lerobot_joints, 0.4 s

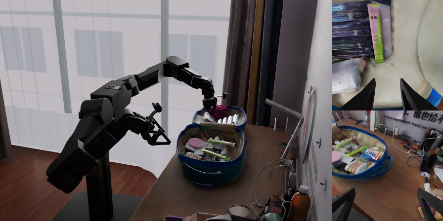R joints -11 69 -25 -122 -88 -1 74, 472 -352 269, 74 40 -54, 48 -88 1, 99. L joints 108 -57 -109 104 106 42 -66, 581 309 142, 25 -4 -97, -5 -100 3, 38. Torso joints 160. Base. Camera 783 -1544 827, -23 91 -34, 97 25 0
{"right_j1.pos": -10.9, "right_j2.pos": 68.6, "right_j3.pos": -24.5, "right_j4.pos": -122.4, "right_j5.pos": -88.4, "right_j6.pos": -0.6, "right_j7.pos": 73.5, "right_grip.pos": 99, "left_j1.pos": 108.0, "left_j2.pos": -56.6, "left_j3.pos": -108.9, "left_j4.pos": 104.2, "left_j5.pos": 106.1, "left_j6.pos": 42.3, "left_j7.pos": -66.3, "left_grip.pos": 38, "t1.pos": 160.0, "forward.pos": 0.0, "left.pos": 0.0, "turn_left.pos": 0.0}

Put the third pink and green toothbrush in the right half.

{"right_j1.pos": -10.9, "right_j2.pos": 68.6, "right_j3.pos": -24.5, "right_j4.pos": -122.4, "right_j5.pos": -88.4, "right_j6.pos": -0.6, "right_j7.pos": 73.5, "right_grip.pos": 99, "left_j1.pos": 104.5, "left_j2.pos": -58.5, "left_j3.pos": -109.8, "left_j4.pos": 104.5, "left_j5.pos": 105.1, "left_j6.pos": 41.2, "left_j7.pos": -62.1, "left_grip.pos": 39, "t1.pos": 160.0, "forward.pos": 0.0, "left.pos": 0.0, "turn_left.pos": 0.0}
